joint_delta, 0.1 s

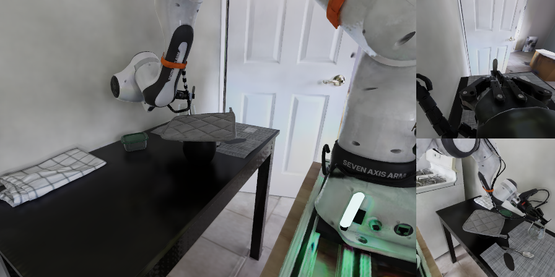R joints -4 50 -2 -89 -80 100 -42, 638 -308 145, -10 -97 -23, -99 10 0, 11. Camera 43 452 334, 51 -77 -37, -83 -55 0

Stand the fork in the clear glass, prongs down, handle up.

R503495498495500500500489
